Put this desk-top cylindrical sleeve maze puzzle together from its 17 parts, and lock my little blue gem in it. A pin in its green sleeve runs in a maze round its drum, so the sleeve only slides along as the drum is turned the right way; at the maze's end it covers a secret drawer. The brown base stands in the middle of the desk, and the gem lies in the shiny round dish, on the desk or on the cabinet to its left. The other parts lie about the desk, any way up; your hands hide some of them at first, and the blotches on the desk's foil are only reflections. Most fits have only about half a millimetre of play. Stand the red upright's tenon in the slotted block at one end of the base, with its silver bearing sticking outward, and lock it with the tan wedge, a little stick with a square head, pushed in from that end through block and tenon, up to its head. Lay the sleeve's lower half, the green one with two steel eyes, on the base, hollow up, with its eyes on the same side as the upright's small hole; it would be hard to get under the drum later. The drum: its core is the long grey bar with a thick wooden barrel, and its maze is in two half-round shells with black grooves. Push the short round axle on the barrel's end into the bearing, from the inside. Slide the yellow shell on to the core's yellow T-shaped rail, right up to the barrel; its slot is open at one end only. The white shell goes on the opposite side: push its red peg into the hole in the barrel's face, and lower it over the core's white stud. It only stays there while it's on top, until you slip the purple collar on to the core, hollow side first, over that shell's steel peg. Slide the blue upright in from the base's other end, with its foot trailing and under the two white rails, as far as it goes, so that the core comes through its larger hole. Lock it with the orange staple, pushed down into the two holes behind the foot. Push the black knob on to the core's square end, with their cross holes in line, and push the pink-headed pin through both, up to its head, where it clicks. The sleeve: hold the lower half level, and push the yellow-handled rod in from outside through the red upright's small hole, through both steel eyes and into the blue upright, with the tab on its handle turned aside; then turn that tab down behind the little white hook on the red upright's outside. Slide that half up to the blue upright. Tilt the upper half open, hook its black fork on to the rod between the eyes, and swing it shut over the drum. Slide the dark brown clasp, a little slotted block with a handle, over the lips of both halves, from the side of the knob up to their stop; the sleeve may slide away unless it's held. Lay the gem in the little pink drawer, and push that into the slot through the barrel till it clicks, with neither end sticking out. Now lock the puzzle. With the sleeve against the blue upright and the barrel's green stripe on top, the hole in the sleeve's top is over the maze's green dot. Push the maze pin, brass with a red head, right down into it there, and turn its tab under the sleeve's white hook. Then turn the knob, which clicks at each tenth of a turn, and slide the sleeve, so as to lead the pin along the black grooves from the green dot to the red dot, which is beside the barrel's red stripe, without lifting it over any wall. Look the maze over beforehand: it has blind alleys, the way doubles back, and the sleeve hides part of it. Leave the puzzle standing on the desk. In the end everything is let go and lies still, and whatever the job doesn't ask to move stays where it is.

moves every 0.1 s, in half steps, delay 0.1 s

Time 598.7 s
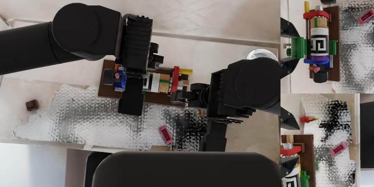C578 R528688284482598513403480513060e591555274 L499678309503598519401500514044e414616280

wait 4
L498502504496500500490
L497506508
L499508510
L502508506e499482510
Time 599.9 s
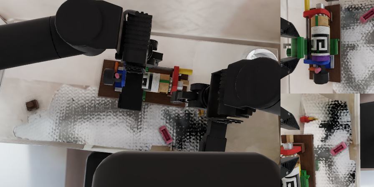C578 R528688284482598513403480513060e591555274 L499681311503598518401501514043e415613282

L500510504
L500506502e500486506
Le499484508
hold
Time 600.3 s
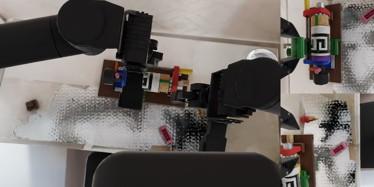C578 R528688284482598513403480513060e591555274 L499682311503598518401500514043e415612282

hold
hold
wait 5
L498504494510498499490
L499504488522498496490
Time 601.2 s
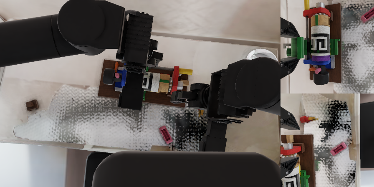C578 R528688284482598513403480513060e591555274 L499682311503598519401500514044e414612282

L498506480526500496490
L498506478526500496490
L498508478526500496490
L498510478526500496490
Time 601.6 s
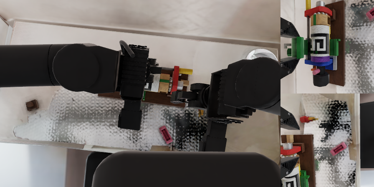C578 R528688284482598513403480513060e591555274 L499682309505592538401500513044e411616278

L498510478524500496490e487516481
L496512478524500496490e491518481
L496514478526500498490
L496514478526500498490
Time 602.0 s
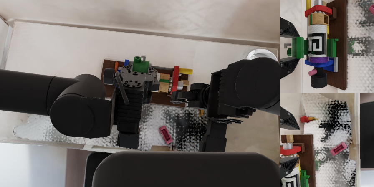C578 R528688284482598513403480513060e591555274 L498684306508583556401501513044e408620273

L496516480524500496490
L496516480524500496490
L496518480524500498490
L497520482524500498490
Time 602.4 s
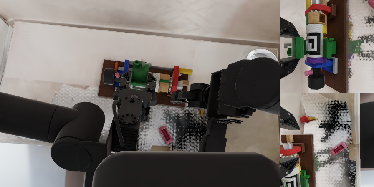C578 R528688284482598513403480513060e591555274 L498685303510570571401501513044e408627267

L497520484526500498490
L497520482526500498490
L497522484524500496490
L497522486524500496490e502538452
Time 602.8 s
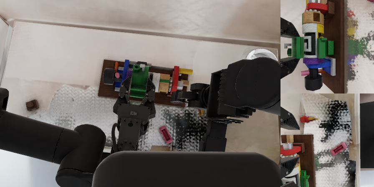C578 R528688284482598513403480513060e591555274 L498688300511554584401500513044e409634261

L497522488524500498490e502536450
L497520490520498498490
L497518492514500499490
L497516492514500499490
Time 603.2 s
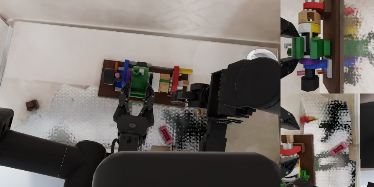C578 R528688284482598513403480513060e591555274 L497690298512539591401501513044e410640253

L496518494518500499490e507524462
L498518494516500499490e508526456
L496514496508498499490
L498508498
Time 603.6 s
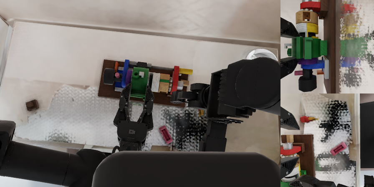C578 R528688284482598513403480513060e591555274 L497692297513527595401500513043e412644248

L498506498
L498506498
L498506498
L498506498
L498504500
L498504500
L498504498504502500490
L500506496512504499490
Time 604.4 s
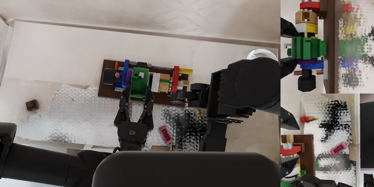C578 R528688284482598513403480513060e591555274 L497693297512526596401501513043e412644247

L500504496510504501490
hold
Le497502492
Le497502492
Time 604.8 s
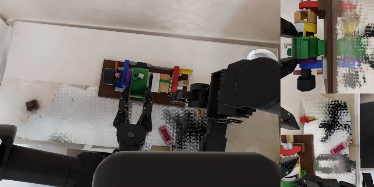C578 R528688284482598513403480513060e591555274 L497694297514522597401499514043e413645246

hold
hold
hold
L502498500
L504496500
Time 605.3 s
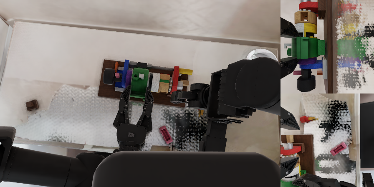C578 R528688284482598513403480513060e591555274 L497694297514522597401499514043e412645245

L504496500500500498516
L502498500500500498516e499502492
L502498502500500498514
L500500500500500500507
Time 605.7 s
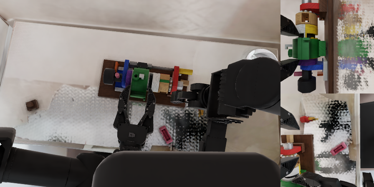C578 R528688284482598513403480513060e591555274 L498693297514521597401500515054e412645244

hold
hold
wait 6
L494470479496504504500
L485442457493506507500
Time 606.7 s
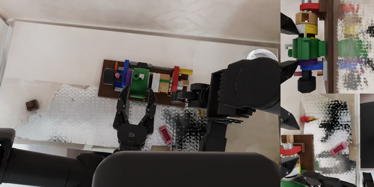C578 R528688284482598513403480513060e591555274 L498692296515522596401499515058e411645244

L482458472487512515472
L482486497482518521472
L479494512482520525478e447448512
L479494510482520525492e453448510
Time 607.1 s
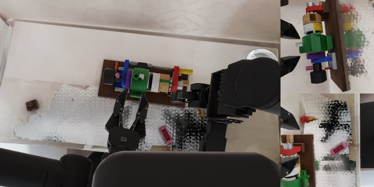C578 R528688284482598513403480513060e591555274 L494687292521534592404489526036e402637246

L479494514484518523500
L481492517484518523500
L479492516484520525500
L481490517484520525500
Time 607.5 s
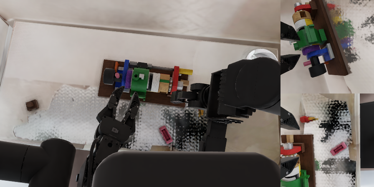C578 R528688284482598513403480513060e591555274 L490688293526551582412477542031e394626249

L480492518484518525500
L482490521484520523500
L480490520486520523500
L478490520486518523500
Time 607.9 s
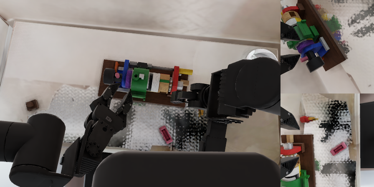C578 R528688284482598513403480513060e591555274 L486689294526567569425469558031e390617255

L482492519484520523500
L482490523486520525500
L480492524486520525500
L482492525486520523500
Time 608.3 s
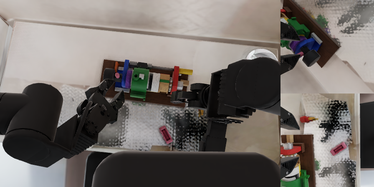C578 R528688284482598513403480513060e591555274 L481689295522580555441466573031e391611262

L480494524486518525500
L482494523484518525500
L482494521484518525500
L478494522484518525500
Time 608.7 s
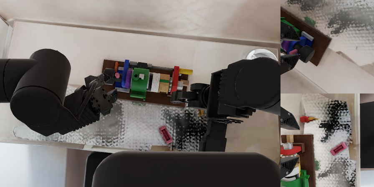C578 R528688284482598513403480513060e591555274 L477689297514590541458467585031e397606271

L471498516482516525500
L463500513482514527500
L446504504480508526500
L434508497478502526500e522458528
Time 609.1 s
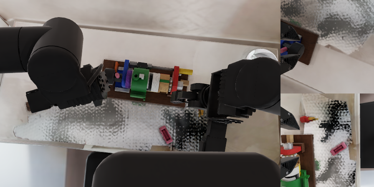C578 R528688284482598513403480513060e591555274 L469690298498597525475475594031e404600280

L454506498487500517500e513460519
L454502500491498515500
L439508489487494517500
L435510487484492519500
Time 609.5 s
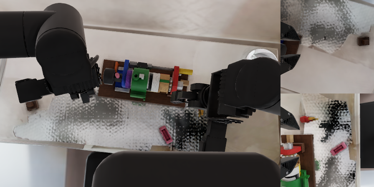C578 R528688284482598513403480513060e591555274 L459691297488598516477481595031e406595282

L435510487484492519500e507468511
L431510486484492519500e511464513
L432506493486494519500
L433508491486494521500
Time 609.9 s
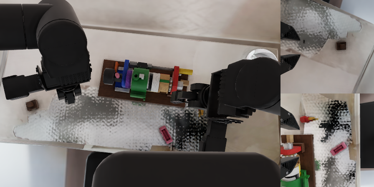C578 R528688284482598513403480513060e591555274 L444693292473596502473491596031e407591284

L435510489486492519500
L439508485485492517500e513480511
L460506493491496511500e515472513
L468502501495498510500
